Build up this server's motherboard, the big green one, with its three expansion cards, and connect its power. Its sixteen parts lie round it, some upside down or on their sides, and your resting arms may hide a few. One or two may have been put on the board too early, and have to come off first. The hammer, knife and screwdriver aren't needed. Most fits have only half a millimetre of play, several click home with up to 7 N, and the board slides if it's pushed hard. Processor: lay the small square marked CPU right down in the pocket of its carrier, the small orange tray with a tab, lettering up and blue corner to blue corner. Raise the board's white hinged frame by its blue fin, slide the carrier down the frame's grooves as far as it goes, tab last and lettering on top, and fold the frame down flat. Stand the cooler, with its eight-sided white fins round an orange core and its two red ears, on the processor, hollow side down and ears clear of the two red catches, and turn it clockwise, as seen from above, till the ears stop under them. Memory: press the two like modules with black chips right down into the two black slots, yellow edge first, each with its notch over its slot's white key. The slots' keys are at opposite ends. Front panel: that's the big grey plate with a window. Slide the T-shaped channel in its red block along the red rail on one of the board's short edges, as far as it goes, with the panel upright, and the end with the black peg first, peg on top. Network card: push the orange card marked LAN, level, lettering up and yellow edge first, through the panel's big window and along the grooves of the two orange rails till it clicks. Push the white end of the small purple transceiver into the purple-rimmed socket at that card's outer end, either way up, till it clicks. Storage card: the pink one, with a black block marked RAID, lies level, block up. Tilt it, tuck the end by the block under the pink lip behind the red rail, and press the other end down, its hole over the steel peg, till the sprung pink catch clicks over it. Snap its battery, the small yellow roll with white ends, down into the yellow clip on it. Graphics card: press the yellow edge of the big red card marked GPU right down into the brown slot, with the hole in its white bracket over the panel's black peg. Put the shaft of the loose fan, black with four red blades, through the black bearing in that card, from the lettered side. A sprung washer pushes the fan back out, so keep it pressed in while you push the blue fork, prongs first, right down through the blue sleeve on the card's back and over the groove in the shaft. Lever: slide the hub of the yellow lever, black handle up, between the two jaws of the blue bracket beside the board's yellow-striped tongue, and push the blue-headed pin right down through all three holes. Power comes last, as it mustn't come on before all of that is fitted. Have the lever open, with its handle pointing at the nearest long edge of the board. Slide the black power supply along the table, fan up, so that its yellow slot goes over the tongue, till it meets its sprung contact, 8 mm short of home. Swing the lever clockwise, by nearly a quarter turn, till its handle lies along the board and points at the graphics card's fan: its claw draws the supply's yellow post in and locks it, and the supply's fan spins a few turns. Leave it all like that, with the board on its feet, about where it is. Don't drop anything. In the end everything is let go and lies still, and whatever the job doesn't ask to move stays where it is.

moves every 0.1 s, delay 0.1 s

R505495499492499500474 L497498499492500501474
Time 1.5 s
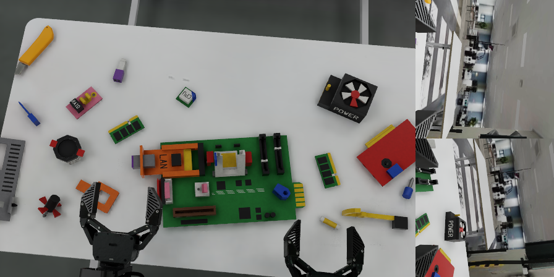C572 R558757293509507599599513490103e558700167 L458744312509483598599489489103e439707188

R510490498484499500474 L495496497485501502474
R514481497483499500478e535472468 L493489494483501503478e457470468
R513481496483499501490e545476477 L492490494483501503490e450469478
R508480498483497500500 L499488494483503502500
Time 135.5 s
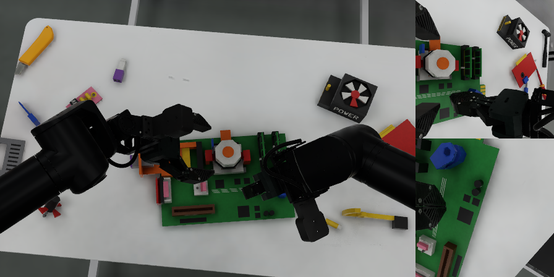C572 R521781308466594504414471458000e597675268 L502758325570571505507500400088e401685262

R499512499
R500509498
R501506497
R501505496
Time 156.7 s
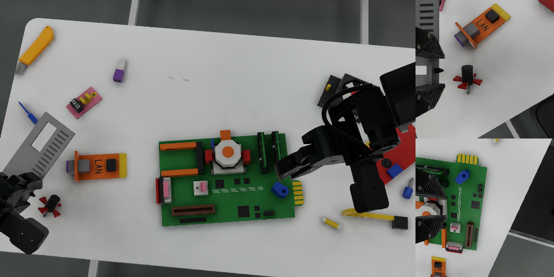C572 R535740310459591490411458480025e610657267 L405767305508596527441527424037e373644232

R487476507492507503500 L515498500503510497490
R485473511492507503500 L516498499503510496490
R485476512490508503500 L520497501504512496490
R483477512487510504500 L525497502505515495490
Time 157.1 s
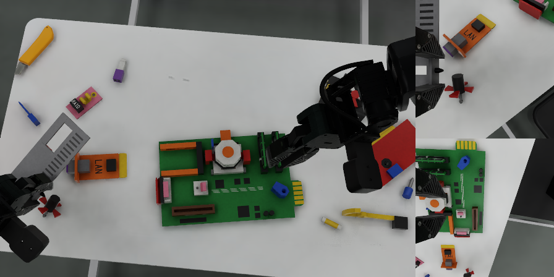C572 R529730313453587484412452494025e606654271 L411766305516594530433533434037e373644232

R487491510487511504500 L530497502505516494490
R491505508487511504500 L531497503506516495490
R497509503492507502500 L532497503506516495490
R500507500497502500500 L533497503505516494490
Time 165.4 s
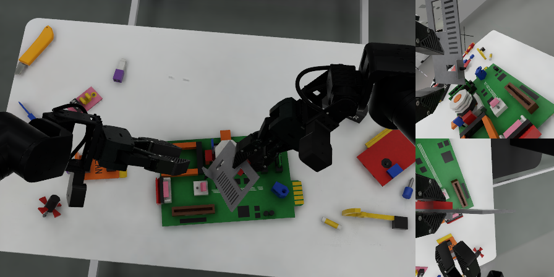C572 R513741314437570467424450541015e589667276 L487746317589545499465569563049e390669262

R501508497485510501490 L501498498496483494467
R500507497485510502490 L501498498496483494467
R499506497484510502490 L500499497494483494475
R500508496484511502490 L500498498494483495491
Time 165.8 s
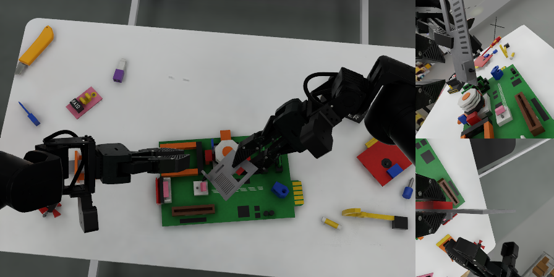C572 R514742313430560462432459562015e586673275 L487745318590538520457576549021e385669254

R498505497485511502490 L500498499493483496500
R500505497484510502490 L501497498492484496500
R499504497484510503490e501514490 L501497498492484496500
R499505497484511503490 L501497498491484496500
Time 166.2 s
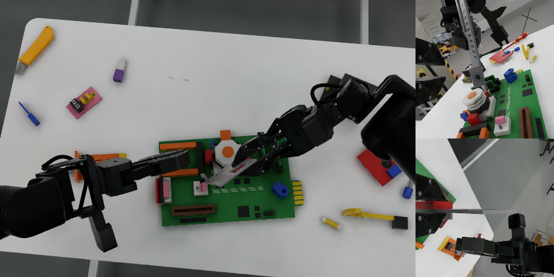C572 R513744313422550461444473578015e586678272 L487744319585535538452583530016e382668248

R499503497485511503490 L502497497490485496500
R500503497485510503490 L501496498490485497500
R499503497484510503490 L501496499489485497500
R499504497484510503490 L502496499488486497500
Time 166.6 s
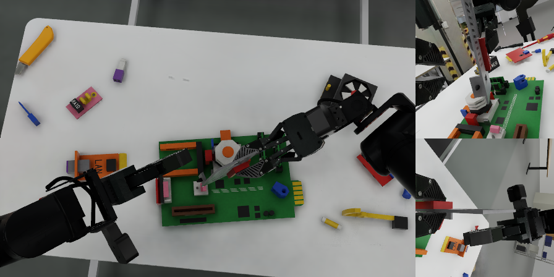C572 R513745313415538465458490590015e588681268 L488743319576538552452587506016e381668245

R499504497485510503490 L502496499488487497500
R499504497484510503490 L501495500488486497500e500505493
R499503497484510503490 L501496499488487497500e501506494
R499503497485510503490 L503495499487488496500
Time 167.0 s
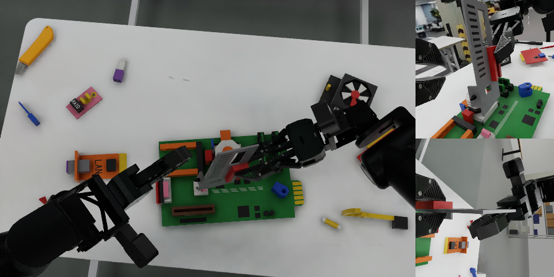C572 R512746313408527470472510595015e591684265 L487742319566546559456588481016e381669243

R499503498485510503490 L503496500486488496500
R499504498484510502490 L503494501486488496500
R499504498484510502490 L503495500486489496500
R499503497485510503490 L503495500486490496500
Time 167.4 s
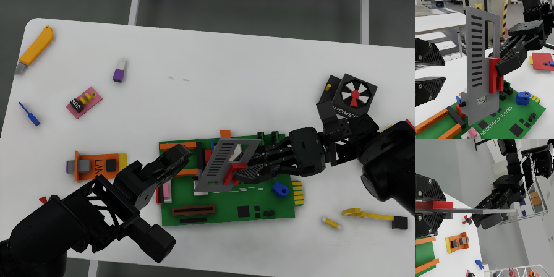C572 R512747313404518479485530594015e595685261 L488741319558555560466583456016e382671243

R499503497485510503490 L503495501485491496500
R499503497484510503490 L503494502485491496500
R500503497484510503490 L502493504485491496500
R500503497485510503490 L503494502485492495500
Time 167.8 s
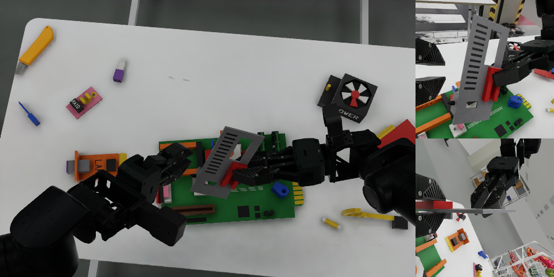C572 R512748313401511491497550587015e599686257 L488741318553566553478571433016e383673245

R500502497491506501490 L502494504485493495500
R499501497497501500490 L502495504485493495500
Re499504496 L500495506485493495500
Re499505496 L500497505484493495500
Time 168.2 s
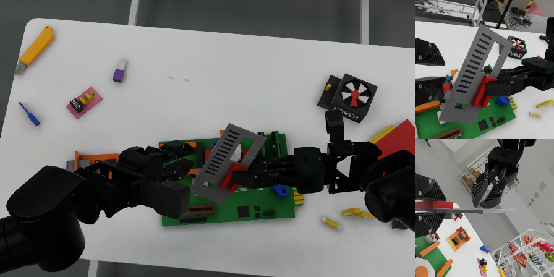C572 R512749312400509496502559581015e602686255 L489740318553574541490554416016e385675248

L499497506485493494500e507509504
L500497505485494494500e507509503
L498500503483495494500
L499500504483495493500
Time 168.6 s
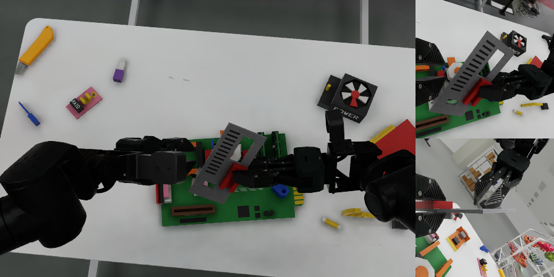C572 R512749312400509497503559581015e602687254 L490739317557578527500532405016e388677250

L498499507484495493500
L499499505484496493500
L499500505485496492500
L500500504484496491500
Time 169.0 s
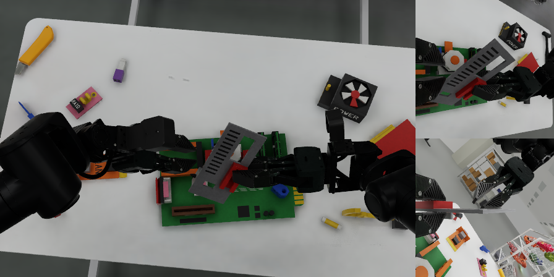C572 R512749312400509497502559581015e602687254 L490739318564576511507508401016e390680252

L499502504484497491500
L499502504484497491500
L499503504484497491500
L499503504485498490500
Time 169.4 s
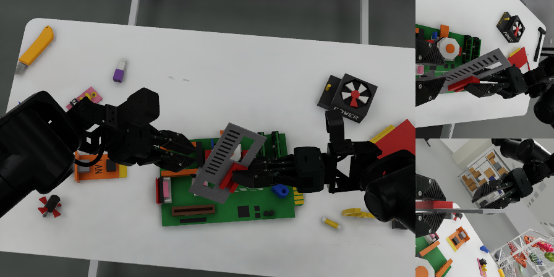C572 R512749312400509497502559581015e602687254 L491740317573568495510482402016e394683254

L499503503485498490500
L499504503484498490500
L500504503485499489500
L499505504485499489500
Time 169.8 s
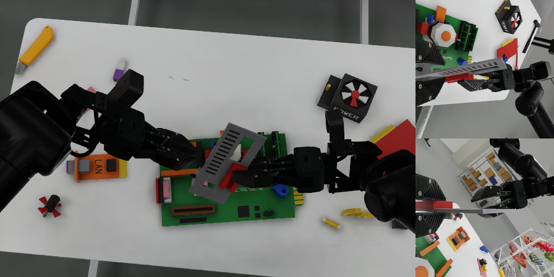C572 R512749312400509497502559581015e602687254 L491740317583553483506460409016e398686257

L499506502485499489500
L500506502485499488500
L500505501491499493500
L499504502497499499500
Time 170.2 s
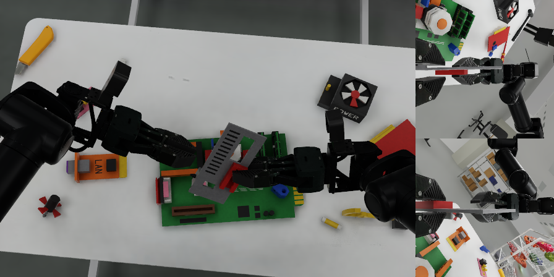C572 R512749312400509497502559581015e602687254 L491742318590535474499442418016e405690260

hold
hold
hold
hold
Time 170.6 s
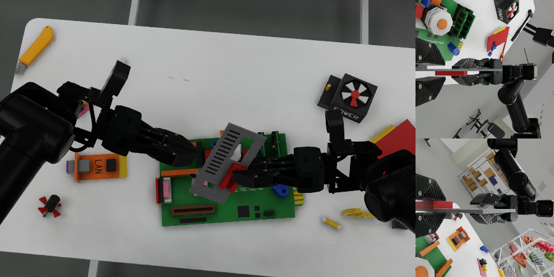C572 R512749312400509497502559581015e602687254 L491742318590534474499441419016e406691260

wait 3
L513505496
L523509493
L524509491
L519508492500501499500
L516506494
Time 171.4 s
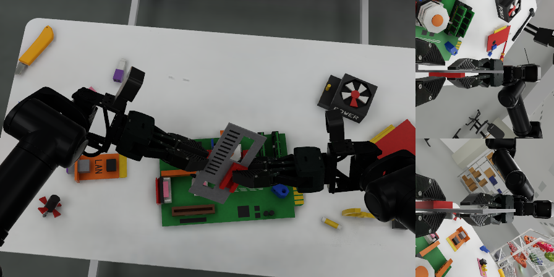C572 R512749312400509497502559581015e602687254 L498745316590534474499441419016e408693260

L514506495
L511505496
L509504497
L507504497
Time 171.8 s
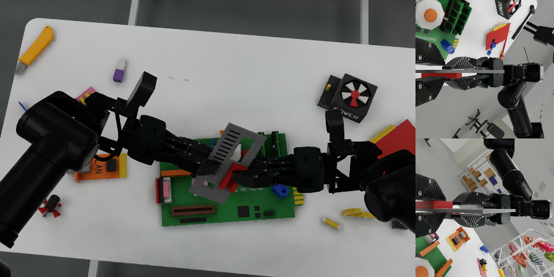C572 R512749312400509497502559581015e602687254 L503747315590534474498441419016e411695260

L505503498
L505503498
L506503498
L507503497
